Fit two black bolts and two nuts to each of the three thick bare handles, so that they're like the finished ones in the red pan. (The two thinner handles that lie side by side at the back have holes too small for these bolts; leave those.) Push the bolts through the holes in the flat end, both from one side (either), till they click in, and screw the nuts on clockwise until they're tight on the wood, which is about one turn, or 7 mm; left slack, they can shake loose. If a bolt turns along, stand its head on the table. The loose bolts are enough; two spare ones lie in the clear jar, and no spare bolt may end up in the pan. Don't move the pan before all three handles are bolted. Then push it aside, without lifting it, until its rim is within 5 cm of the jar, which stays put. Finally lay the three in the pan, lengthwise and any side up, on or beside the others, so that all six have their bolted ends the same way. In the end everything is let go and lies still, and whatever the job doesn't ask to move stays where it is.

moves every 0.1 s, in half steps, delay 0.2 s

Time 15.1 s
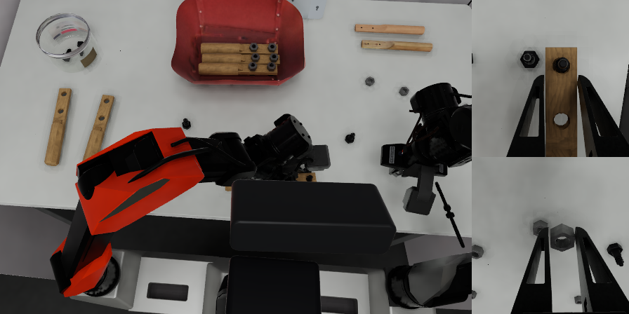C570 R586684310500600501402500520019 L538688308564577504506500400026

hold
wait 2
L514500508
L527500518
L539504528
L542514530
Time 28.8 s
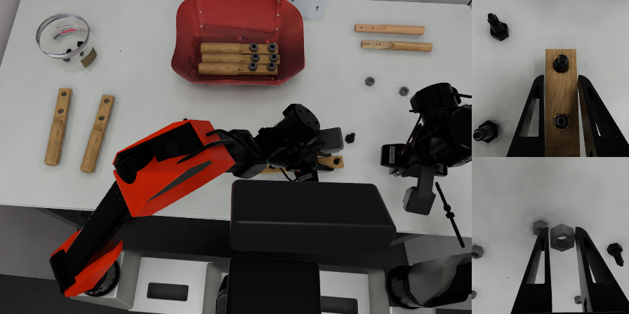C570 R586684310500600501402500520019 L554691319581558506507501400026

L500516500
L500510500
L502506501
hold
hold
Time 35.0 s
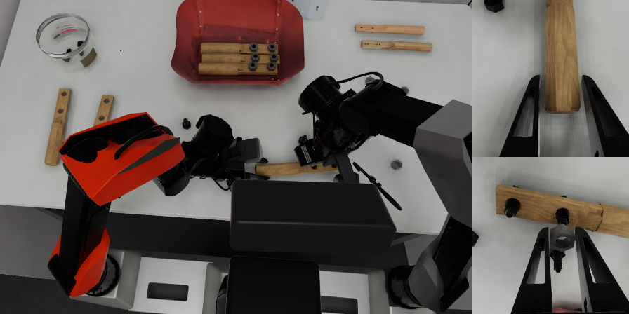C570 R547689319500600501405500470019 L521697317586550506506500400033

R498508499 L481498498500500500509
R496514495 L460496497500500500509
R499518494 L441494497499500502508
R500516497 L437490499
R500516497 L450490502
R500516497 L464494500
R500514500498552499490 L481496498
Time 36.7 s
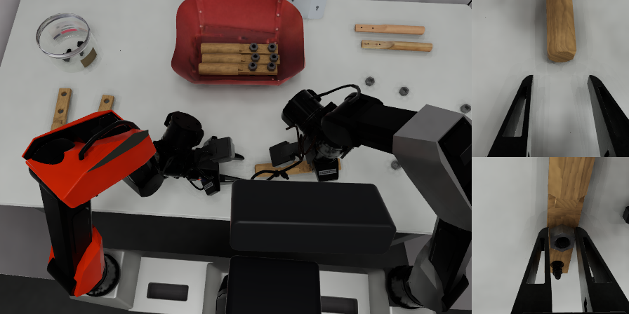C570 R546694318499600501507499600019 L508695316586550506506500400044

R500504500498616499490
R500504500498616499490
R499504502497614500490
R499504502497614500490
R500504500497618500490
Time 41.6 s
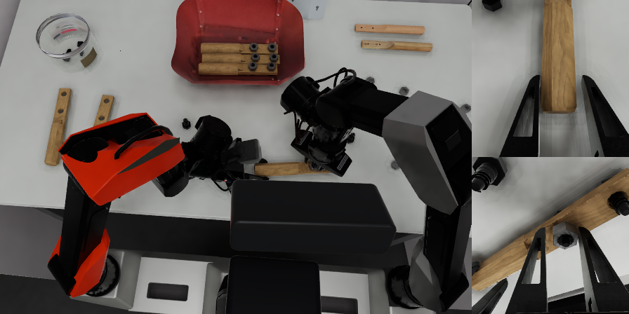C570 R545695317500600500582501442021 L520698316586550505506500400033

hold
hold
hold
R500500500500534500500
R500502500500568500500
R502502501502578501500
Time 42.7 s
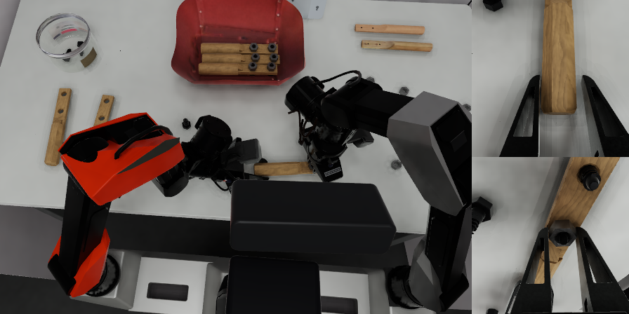C570 R545695317499600501536501407019 L520698317586550505506500400033

R503502500
R503502500
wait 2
R503500500500500500514
R503500500500500500512
R500500500500500500506
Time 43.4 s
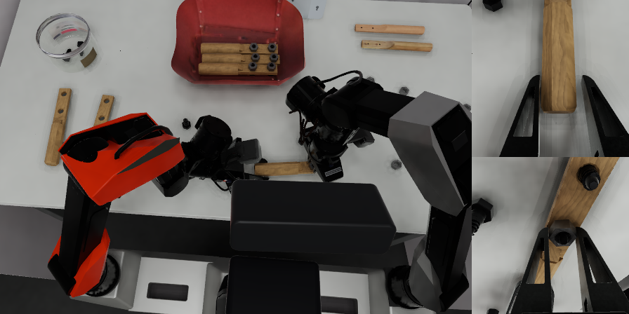C570 R545695317499600501536501407024 L520698317586550505506500400033

hold
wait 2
R500480500500496500500
R503462500500494500500
R532454504502456501500
R559454505502418501500
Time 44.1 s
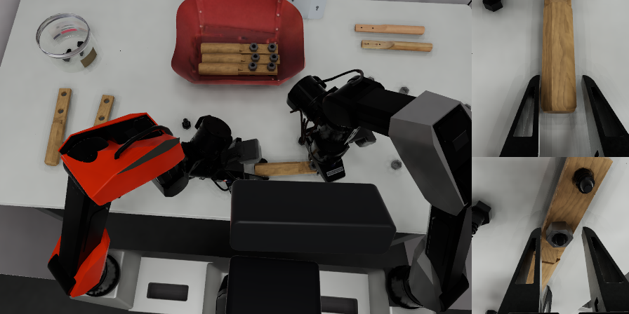C570 R546693317500600499537499407030 L520698317586550505506500400033

R581468507502412501500
R584480506502412501500
R589490503500414500500
R589494503502414501500
R589496503502414501500
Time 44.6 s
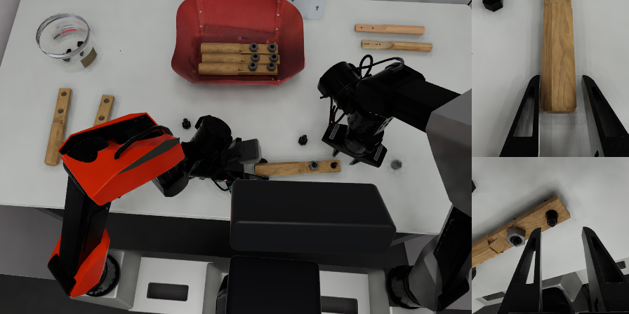C570 R564687318500600500595500468030 L520698317586550505506500400033

R590494501500414500500
R590496501500412500500
R589500503502414501500
R576508500502428501500
R561516499503442500500
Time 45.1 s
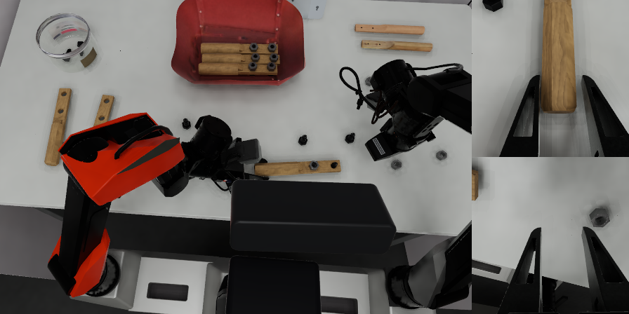C570 R585687320500600499585501552030 L520698317586550505506500400033

R532520497500468500500
R514520495500490500500
R504512498
R501506496
hold
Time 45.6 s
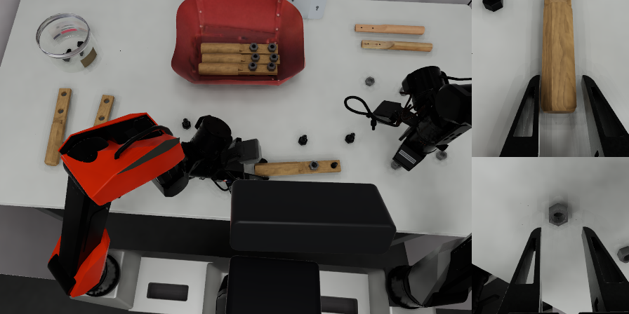C570 R593691320500600501568500574030 L520698317586550505506500400033

hold
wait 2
R501520498
R502540497
R503542492
R503538492
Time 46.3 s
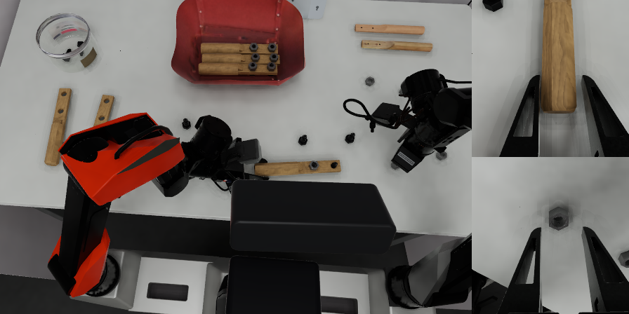C570 R593694320500600502567499574030 L520698317586550505506500400033

R501528496
R500520497
R501510498
R500504500
R500502500498500499470
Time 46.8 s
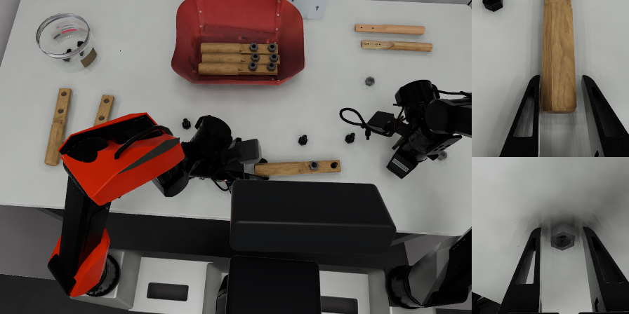C570 R594700319500600501567499574030 L520698317586550505506500400033

R500502500498500499470
R500500500500500500483
R500502500500500500482
R500502500498500499482
R500486500
R500472500
R488454503502458501490
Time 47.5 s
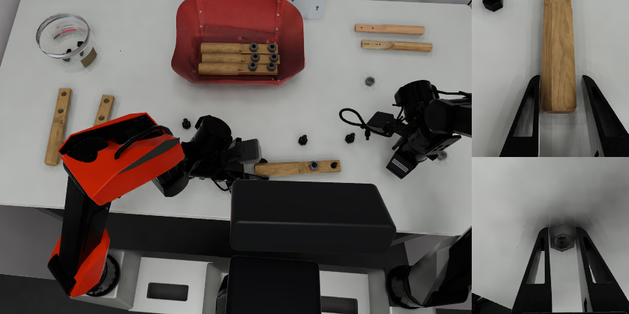C570 R594699319500600499567500574019 L520698317586550505506500400033

R476442504503418502490
R458444503505404504490
R446454504506402502490
R437468499504402501490
R434476500502400501490
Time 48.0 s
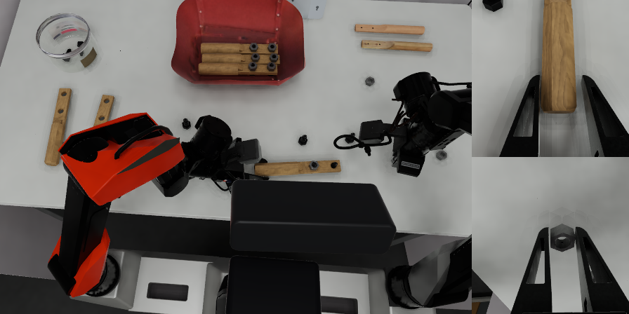C570 R588689319501600499507501600019 L520698317586550505506500400033

R433480499502398501490
R433484499502400501490
R431486497500400503490
R431488497500400503490
R433496499502402501490
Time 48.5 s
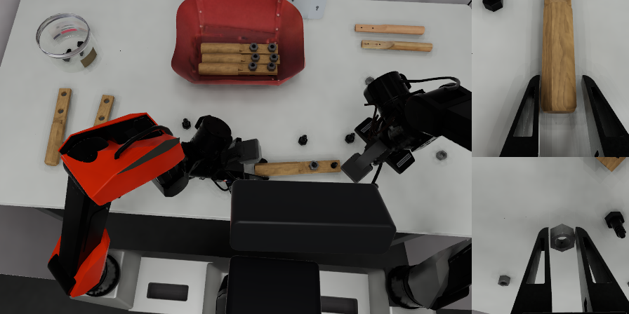C570 R572685318501600500423500564019 L520698317586550505506500400033

R433504499500402500490
R450516499499418502490
R467526500497438500490
R486524499500464500490
R497522498500482500490
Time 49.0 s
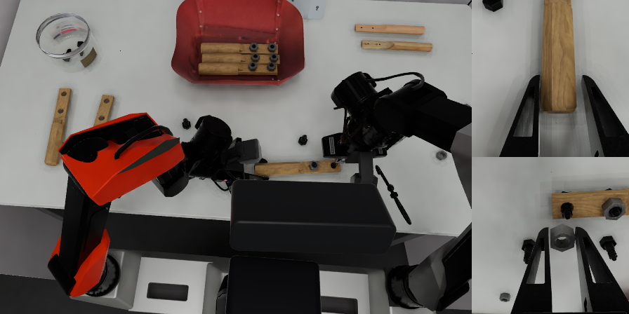C570 R559687319500600501401500490019 L520698317586550505506500400033

R498514496497490500490
R498508499
hold
hold
hold
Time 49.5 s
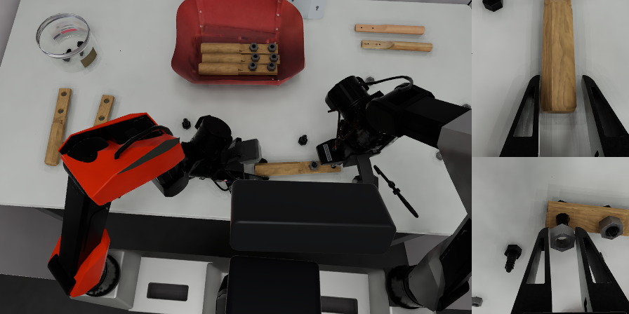C570 R558690318501600500402501481019 L520698317586550505506500400033

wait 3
R498502499
R497506500
R498512499
R500516500
R501518498
R501518498
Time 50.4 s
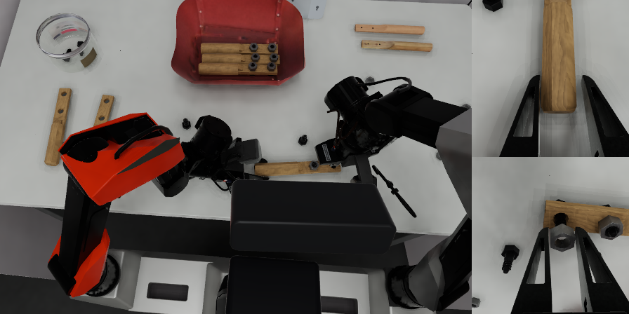C570 R557692319500600501402500481019 L520698317586550505506500400033

R502514497500552500490
R501512498500602500490
R500510497500614497490
R500506497498614499490
R500504497498614499490
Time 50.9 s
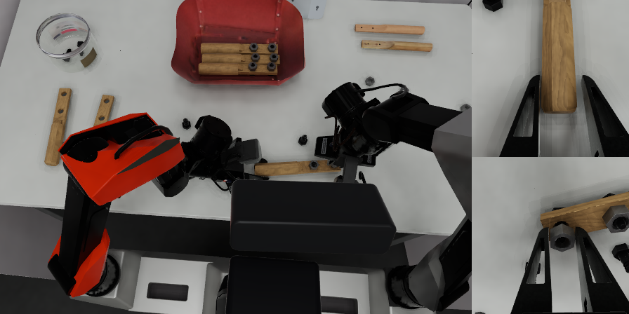C570 R558694319499600501409499542019 L520698317586550505506500400033

R498502499500614497490
R498502499500614497490
R497502500498614499490
R499502502498614499490
R499502502500614500490
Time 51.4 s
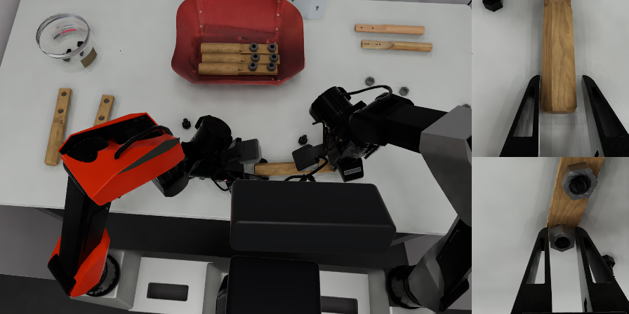C570 R557694318500600500497500600019 L520698317586550505506500400033

R499502502501614498490
R499502502498614499490
R499502502498614499490
R500502503498616499490
R500502503500616500490
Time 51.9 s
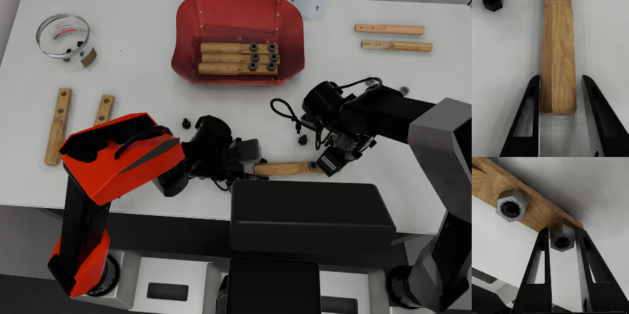C570 R557695318500600501588500548019 L520698317586550505506500400033

R500502503500616500490
R502502501500566500490
R503500502498516499490
hold
hold
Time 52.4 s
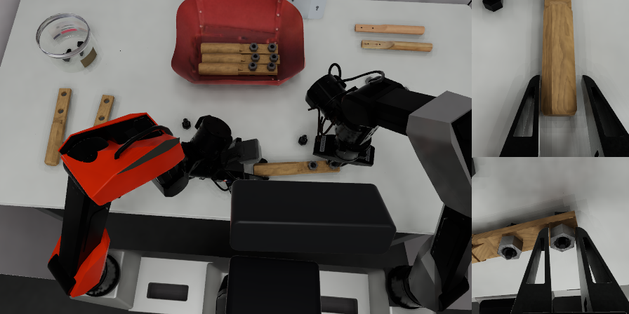C570 R557695318500600501598500478019 L520698317586550505506500400033

hold
hold
R500500500500544500508
R500502500500590500500
R502502501500602500500
R503500500500600500500
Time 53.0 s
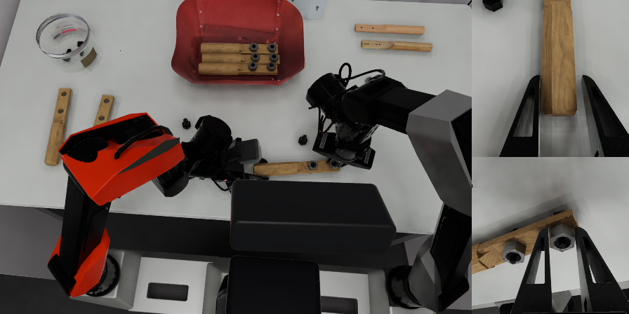C570 R557695319500600500584500446019 L520698317586550505506500400033

R501500498500600500500
R501500498502600501500
R501500498502600501500
R501500498502600501500
R503500500500602500500
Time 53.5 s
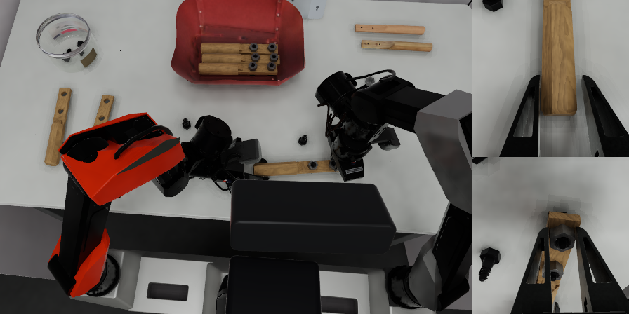C570 R557695319500600500503500400019 L520698317586550505506500400033

R502500497500600500500
R502500497502556501517
R501500498502510501517
R501500498500500500510
hold
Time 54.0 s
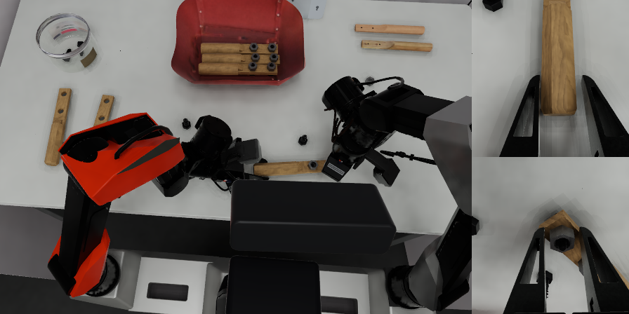C570 R557695318500600501443500418034 L520698317586550505506500400033

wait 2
R500498500500448500500
R500496500500396500500
R498498503500400500500
R499502502500416500500
R497502500498420499495
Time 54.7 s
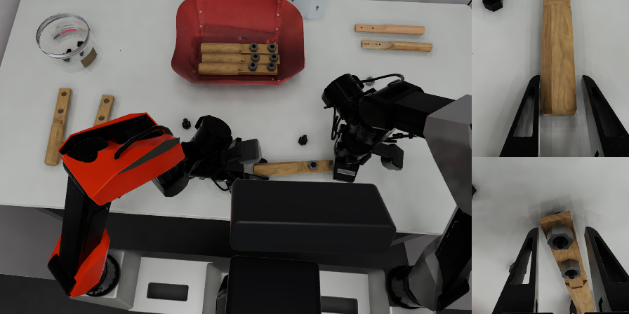C570 R557694318499600501495501400035 L520698317586550505506500400033

R497502500498420499495
R496502502500454500495
R498502499498490499500
hold
hold
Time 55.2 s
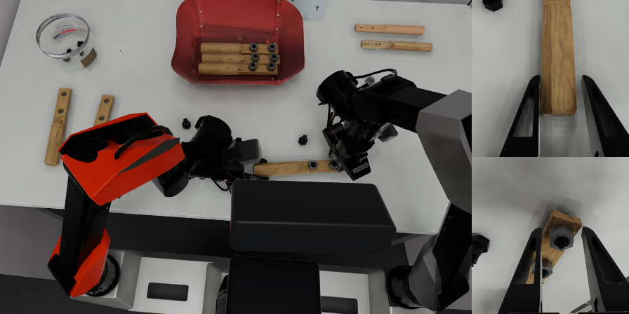C570 R557695319499600500544501410029 L520698317586550505506500400033

hold
R496502502
R494502501
R496502499500500500495
R498500499500500500495
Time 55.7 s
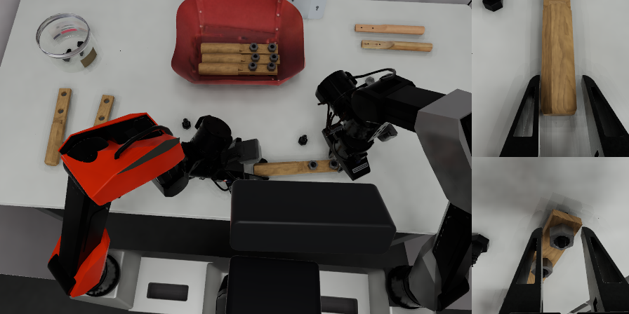C570 R557695319499600500544501410029 L520698317586550505506500400033

R500500500500500500494
R500500500500500500494
R500500500500500500494
R500500500500500500495
hold
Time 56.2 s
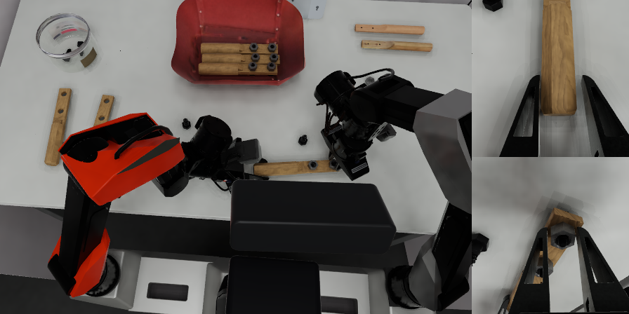C570 R557695319499600500544500410019 L520698317586550505506500400033

hold
hold
R500500500500534500500
R500500500500568500500
R500502500500578500500
R499502502502578501507
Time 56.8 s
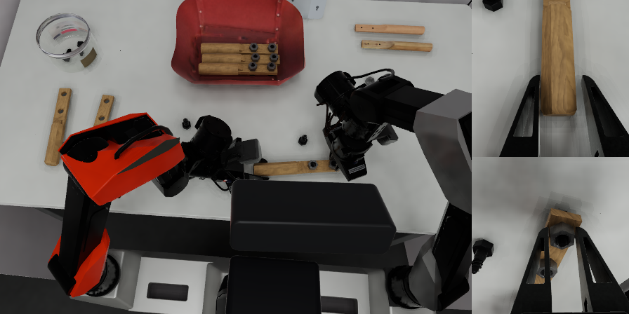C570 R557695318500600500521500402019 L520698317586550506506500400033

R500500503502544501500
R502500501502510501500
hold
hold
hold
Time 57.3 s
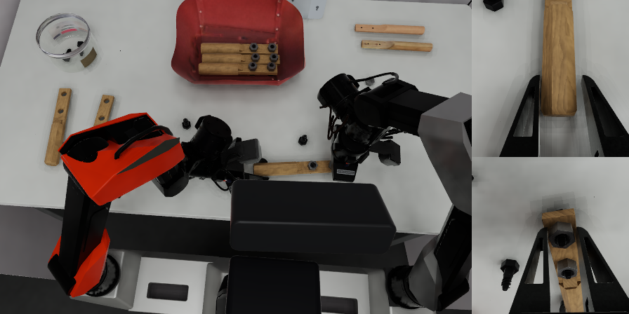C570 R556695318500600500488500401020 L520698317586550506506500400033

hold
R502500501500502500514 L500500500500500500468
R502500501500502500510 L500500500500500500468
R500500500500500500505 L500500500500500500474
L500500500500500500474
L500500500500500500474
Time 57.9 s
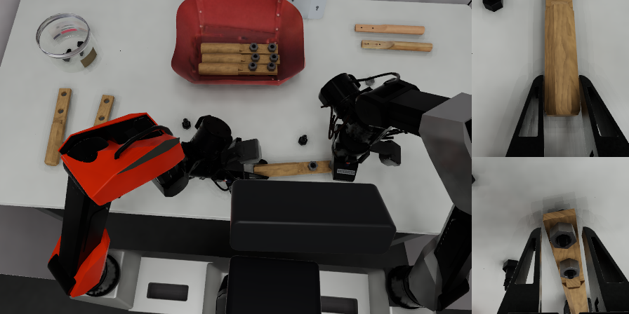C570 R557695319499600501487501401031 L520698317586550505506500400027

hold
R502474507500490500500
R507450513503482500500
R527450559510448500500
R549460596513418500500
R561482618512414497500 L487480500
R563500617511414493500 L474460498
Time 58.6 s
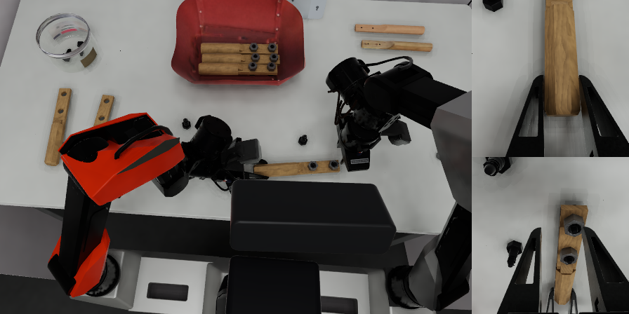C570 R562686328499600506527506404031 L520698317586550505506500400027

R562508616510414490500 L431458495501502498490
R562508616510412490500 L396462493506506495490
R562510616510412487500 L376472497505502496490
R565512616511414486500 L374478499502500497490
R552522599508426486500 L376482497504500495490
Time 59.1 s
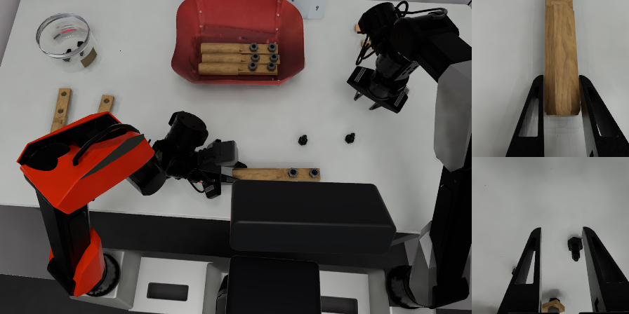C570 R577684356498599516591508459031 L502694312585552498499498400027

R545530583507442488500 L376484500505498496490
R525538550503464492500 L374486499501498498490
R510540526501484496500 L374488499500496500490
R504526505497492498500 L375490504498494499490
R502508501 L375494502497496498490
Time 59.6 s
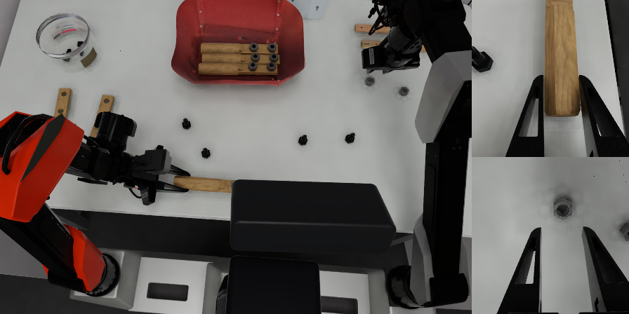C570 R586689373499598521600500504031 L472692308586551493491501400027

L372502499491496498490
L371508496488494499490
L394514496487492497490
L415518495490494497490
L446524494492498497490
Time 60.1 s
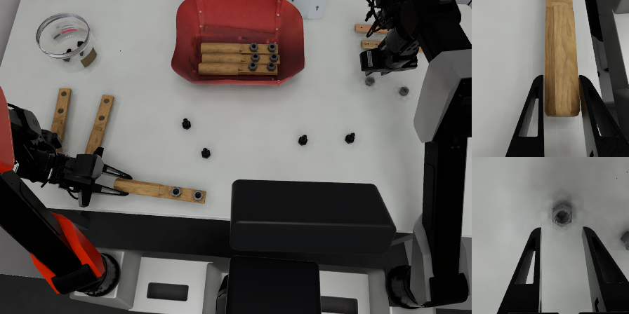C570 R586690373499598521600500505031 L443692306585552490487502401027

L468528498494496495490
L487524497
L496520499
L498512499
L500506497
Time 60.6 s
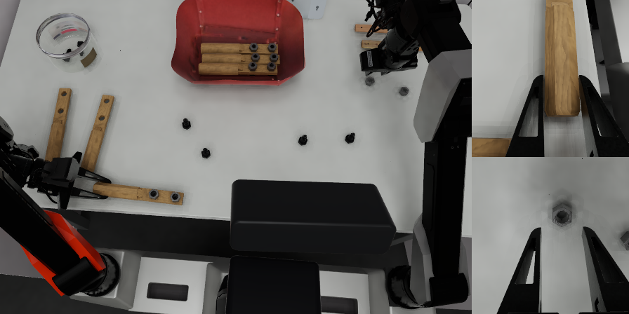C570 R586690373499598521600500506031 L435697306586550489487501401027

hold
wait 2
R502520501 L498500499500500500516
R502540504 L498500499500500500516
R503542500 L498500499499500502513
R503534500 L500500500
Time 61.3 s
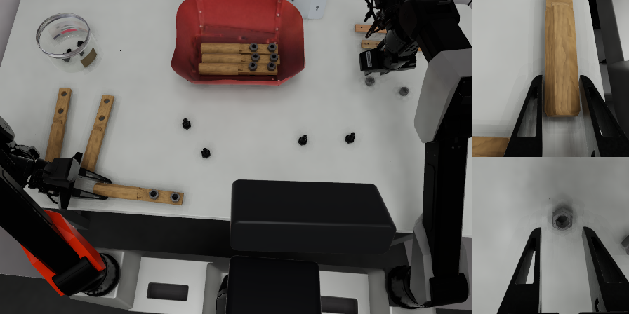C570 R585694374499598521600500506031 L435698306586550489488500401040

R503522502 L500486500
R502516501 L499470502
R502508501 L497458520498488509500
L493452542495476519500
R502500501502502501470 L490460558494462528500
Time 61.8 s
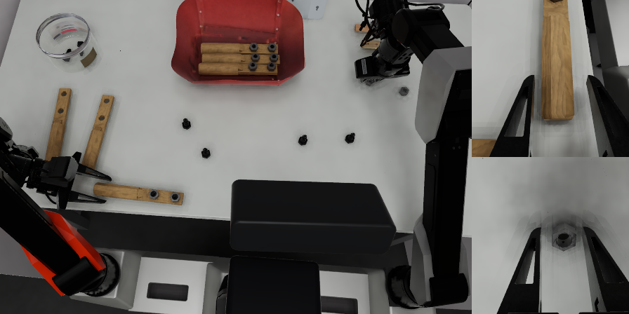C570 R586699374499598521600500506031 L435694306586550490492495400042

R500500500502502501470 L490470568493450535500
R501500498500502500482 L489478573496444535500
R501500498500500500482 L491478574500442533500
R497476488500500500482 L492480572502440530500
R493450477 L493480571503442525500
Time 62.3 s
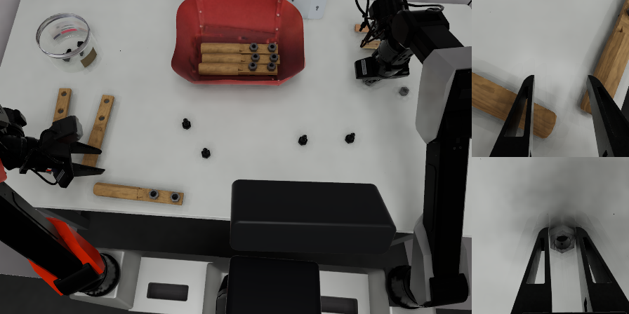C570 R586700374499598521600500506019 L431689323568571520543484411042

R475450435 L495480569507440521500
R458462397 L496482570508438519500
R456482387 L497486569510438513500
R465492405 L500490571513440510500
R480508444 L503502555512450507500
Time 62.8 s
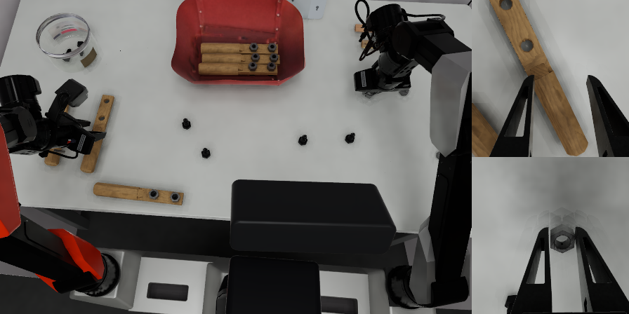C570 R580695358499598519600500505019 L427687341531580551589494454042

R489522469 L509512545512460504500
R496524489 L507520523504478501500
R499520494 L510522510502494501500
R498510499 L505514504
R498504499 L504506501
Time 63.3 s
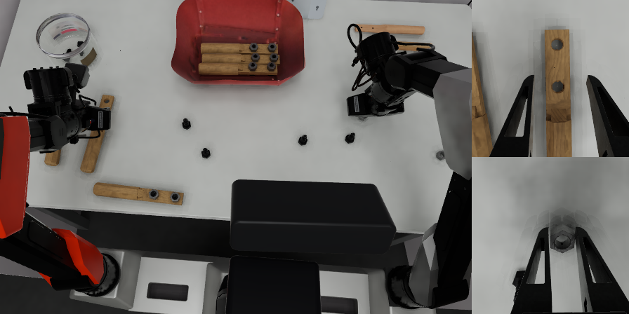C570 R578699350499598521600500505019 L427689350510576564599501484042

R497502500500500500514
R499502502500500500510
R499500502500500500507
hold
hold
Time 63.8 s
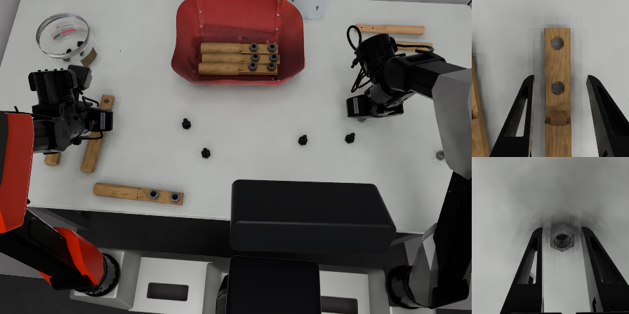C570 R578699350499598521600500505028 L427690350509577564599501484042

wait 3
R500502500486500499500
R498502499471500498500
R499506504470500500500
R499512504474500500500
R502510501486500499500
R502508501
